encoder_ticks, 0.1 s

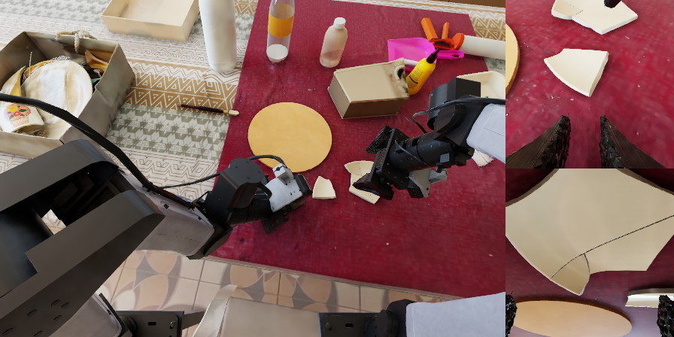R joints -15 95 58 -44 -23 102, 316 -245 48, 24 34 -91, -89 44 -7, 93. L joints -43 107 30 46 23 13, 251 -97 21, 30 -83 -48, -94 -35 2, 22. Camera 54 3 551, 46 -1 -89, 1 -100 1
1874,3128,2707,1546,1781,3206,93,1561,3267,2392,2568,2310,2194,22

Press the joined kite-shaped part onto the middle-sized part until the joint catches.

1878,3131,2703,1551,1790,3210,94,1560,3263,2405,2564,2309,2194,21
